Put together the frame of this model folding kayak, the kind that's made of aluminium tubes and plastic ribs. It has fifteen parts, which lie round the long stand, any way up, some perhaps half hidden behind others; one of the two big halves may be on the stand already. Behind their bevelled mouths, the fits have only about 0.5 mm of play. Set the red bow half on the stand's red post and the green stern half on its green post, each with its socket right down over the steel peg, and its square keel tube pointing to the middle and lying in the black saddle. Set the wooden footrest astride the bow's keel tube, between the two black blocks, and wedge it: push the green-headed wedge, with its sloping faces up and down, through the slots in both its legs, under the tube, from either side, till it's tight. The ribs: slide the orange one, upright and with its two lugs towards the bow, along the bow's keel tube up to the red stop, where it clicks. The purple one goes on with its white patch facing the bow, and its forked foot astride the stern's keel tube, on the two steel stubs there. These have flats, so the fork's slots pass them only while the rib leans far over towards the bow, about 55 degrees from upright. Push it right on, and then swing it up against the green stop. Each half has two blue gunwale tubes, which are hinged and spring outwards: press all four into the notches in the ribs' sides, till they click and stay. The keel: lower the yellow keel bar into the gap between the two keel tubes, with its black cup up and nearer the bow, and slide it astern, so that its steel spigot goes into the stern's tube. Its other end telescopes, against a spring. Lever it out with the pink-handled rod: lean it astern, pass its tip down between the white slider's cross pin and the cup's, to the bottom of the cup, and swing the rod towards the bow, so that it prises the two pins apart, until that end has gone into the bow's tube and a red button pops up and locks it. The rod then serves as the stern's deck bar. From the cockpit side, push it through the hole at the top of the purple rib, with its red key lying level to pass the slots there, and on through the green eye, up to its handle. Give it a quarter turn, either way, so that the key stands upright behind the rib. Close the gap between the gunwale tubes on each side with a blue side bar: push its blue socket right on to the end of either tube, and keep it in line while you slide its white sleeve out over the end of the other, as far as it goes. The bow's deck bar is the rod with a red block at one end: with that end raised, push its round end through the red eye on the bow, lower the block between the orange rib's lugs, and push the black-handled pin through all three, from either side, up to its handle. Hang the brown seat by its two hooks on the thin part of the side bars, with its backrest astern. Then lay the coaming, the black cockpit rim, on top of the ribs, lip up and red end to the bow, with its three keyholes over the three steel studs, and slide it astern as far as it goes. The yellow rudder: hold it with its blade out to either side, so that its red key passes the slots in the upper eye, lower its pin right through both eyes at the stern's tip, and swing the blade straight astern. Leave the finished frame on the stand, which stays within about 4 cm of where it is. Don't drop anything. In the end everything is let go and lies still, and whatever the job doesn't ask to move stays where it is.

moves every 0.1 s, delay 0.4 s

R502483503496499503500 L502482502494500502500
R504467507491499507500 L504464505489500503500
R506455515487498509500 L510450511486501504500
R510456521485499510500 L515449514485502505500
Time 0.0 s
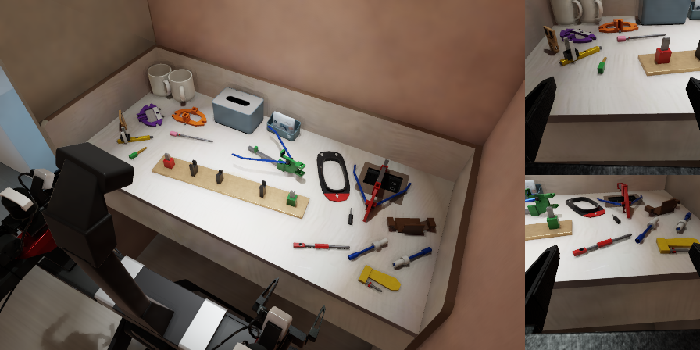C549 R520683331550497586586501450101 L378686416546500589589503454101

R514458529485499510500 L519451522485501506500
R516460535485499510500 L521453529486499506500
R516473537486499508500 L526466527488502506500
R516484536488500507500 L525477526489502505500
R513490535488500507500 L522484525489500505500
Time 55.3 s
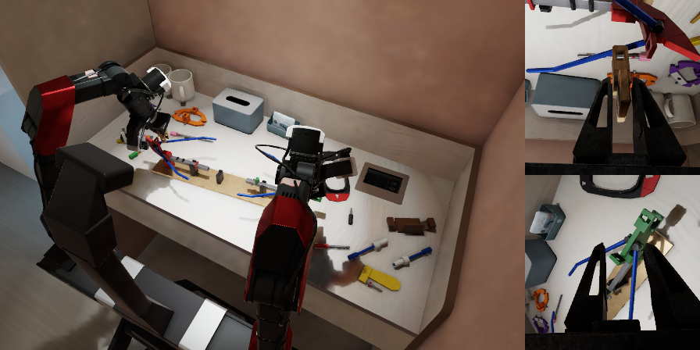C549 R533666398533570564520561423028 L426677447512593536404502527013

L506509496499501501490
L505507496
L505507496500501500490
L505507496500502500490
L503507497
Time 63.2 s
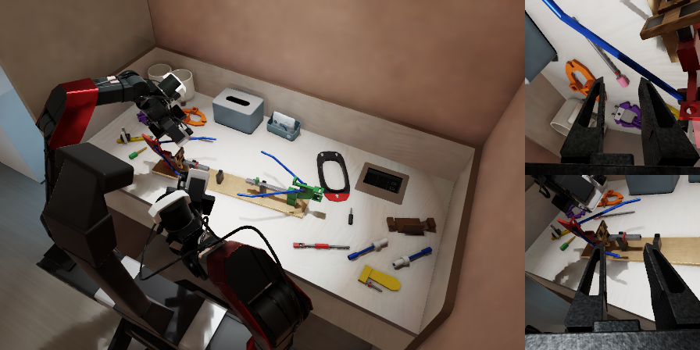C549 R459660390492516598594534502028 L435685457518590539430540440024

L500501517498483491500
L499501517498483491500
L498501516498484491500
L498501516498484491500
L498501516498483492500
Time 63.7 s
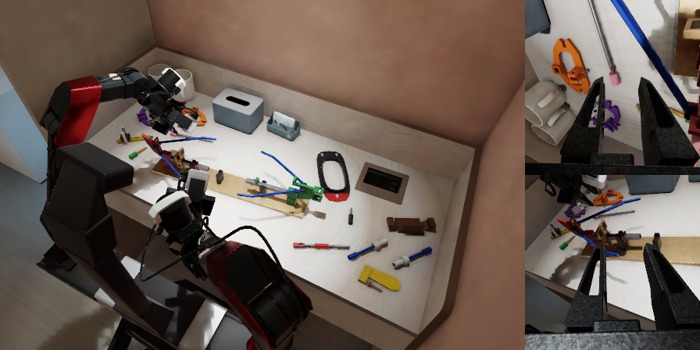C549 R458660390492516598594534503028 L435685463519589542459546421024

L498502516498483492500
L498502516498484491500
L497501517498484491500
L497502517497483491500
L498503517497483491500
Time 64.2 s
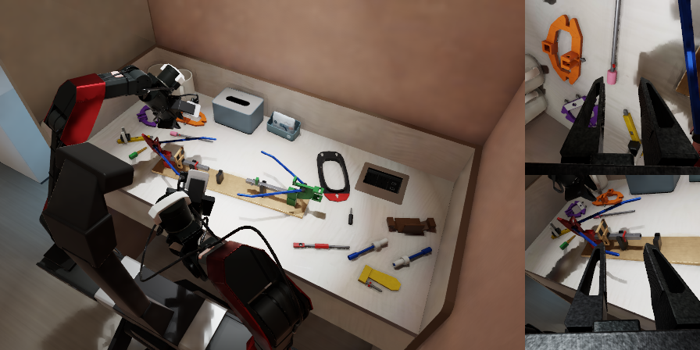C549 R458660390491516598594534503028 L434686470520588544489546412024

L497505518498484491500
L497506519498484491500
L496507519497483491500
L496508518496483491500
L497507518497484491500
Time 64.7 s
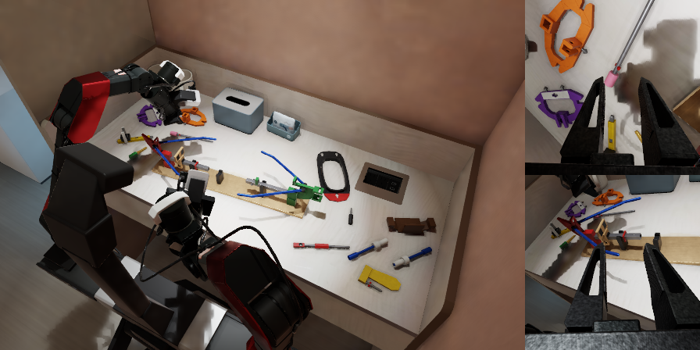C549 R458660390491516598594534503028 L433687478521586546526541412024

L496507519498484491500
L496507519497484491500
L495507518497483491500
L495508518497483491500
L494508518498484491500
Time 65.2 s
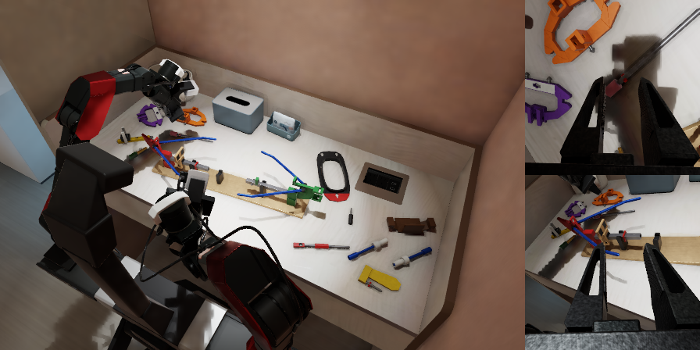C549 R458660390491516598594534503028 L432691486521585548557529423024

L494508519498484491500
L493508518497484491500
L494509518497485491500
L494509517498486492500
L496506512499491495500
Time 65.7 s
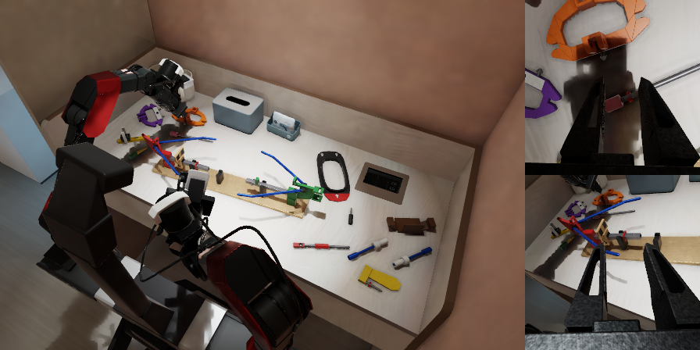C549 R458660390491516598594534503028 L430695494520584550581514443024

L498507508500495497500
L499507507500497498500
L498509506499497499500
L497509506499497499500
L498506505499497499500
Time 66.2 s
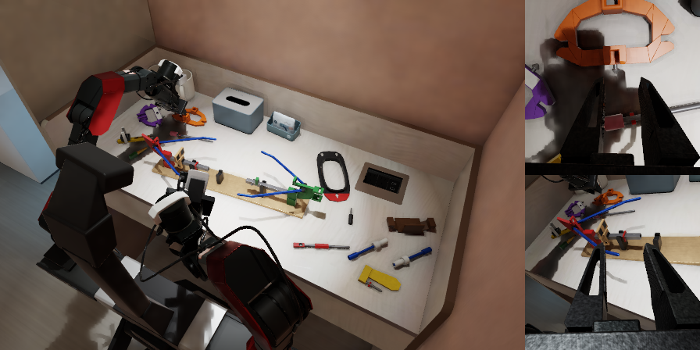C549 R458660390491516598594534503028 L428699501520583551592502460024

L499504504
L499506504
L499507504
L499504503
L498502502
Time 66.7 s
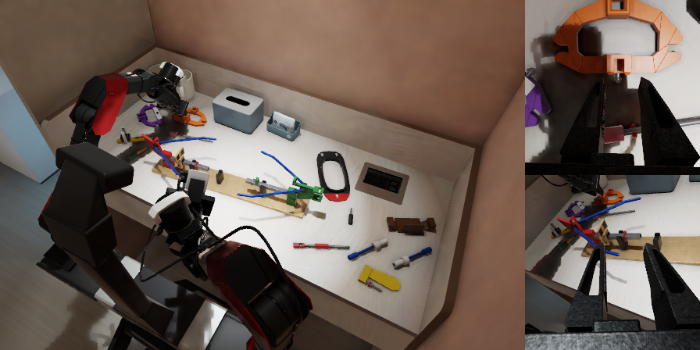C549 R458660390491516598594534503028 L428703503520584551593500463024

L498500502
L498500502
hold
hold
hold
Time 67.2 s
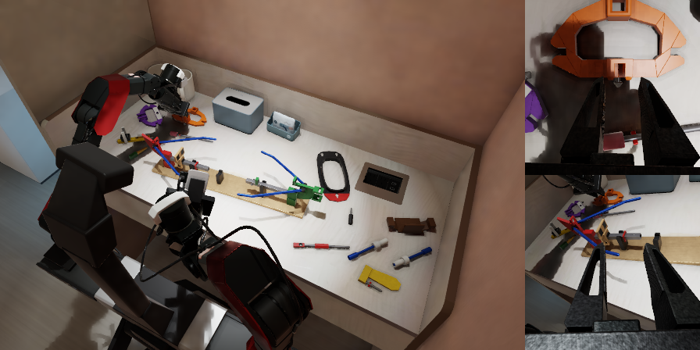C549 R458660390491516598594534503028 L428704503519584551593500464024

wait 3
L501505502501500499507
L502510505501501498507
L500510503
L500509503
L501508503
L502508503
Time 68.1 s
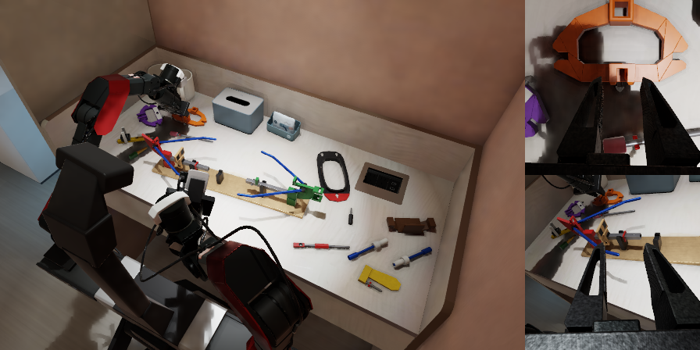C549 R458660390491516598594534503028 L429706505521583552593499463030

L502507502
L502506503
L503505504501501500500
L502503504
L501502502
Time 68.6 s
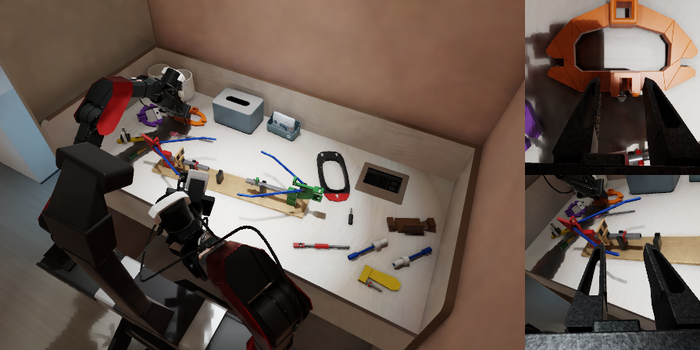C549 R458660390491516598594534503028 L429710506521583551593499464030

L501502502
L501501501
hold
hold
hold
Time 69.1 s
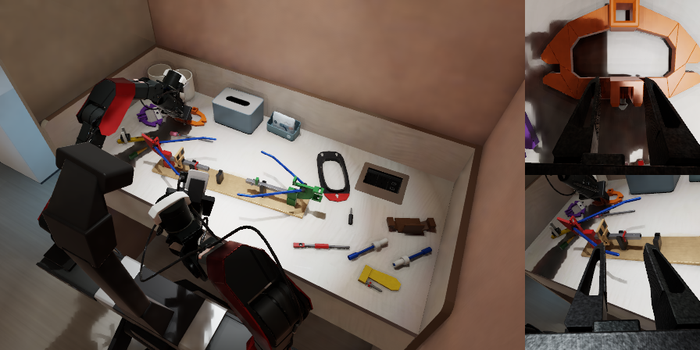C549 R458660390491516598594534503028 L429711508522583552593499463030

hold
L500501500500500500470
L500501500500500500470
L500500500500500500480
L500500500500500500479
L500500500500500500479
R499502515 L501490498
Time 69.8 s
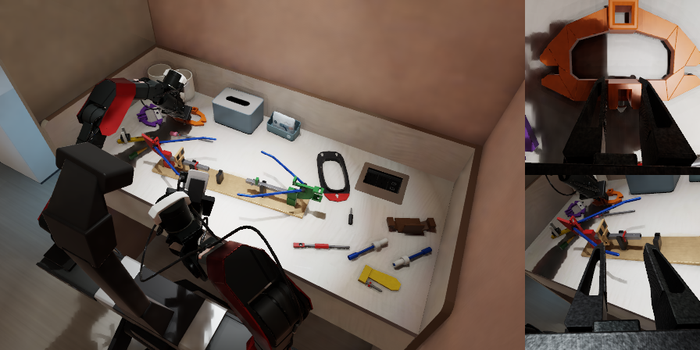C549 R458660390491516598594534503028 L429711508522583552593499463022

R498504529 L502480497500499500490
R500507534 L507471492499496496490
R500507530 L512464489499494492490
R500505521 L517464481499492489490
R500503513 L518468476497490487490
R500501507 L512480482498495492490
R501499503 L511482482497495493490
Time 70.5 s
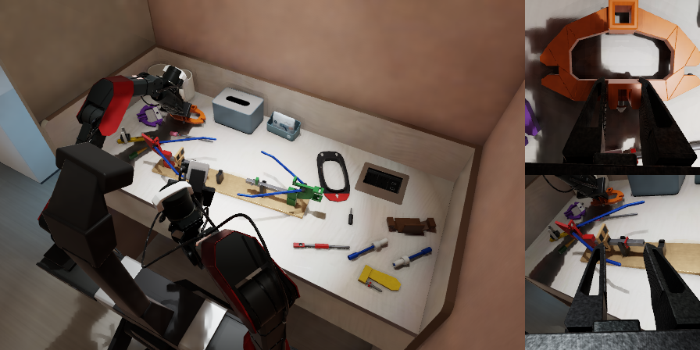C549 R457662400491516598594533503028 L431704505522584550595494468022

R501499502 L512480478495490489490
R501498501 L510482482497494492490
R501498501 L512478480497495491490
R501498501 L512478475494490488490
L508482481497494492490
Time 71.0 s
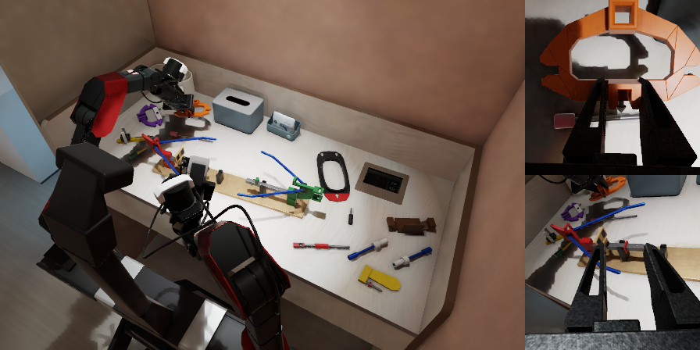C549 R457664403491517598594533503028 L437695496529583549596475486022

L510480479497495492490
L510479475494491488490
L507484481496494492490
L508482478496494492490
L508482473492490489490
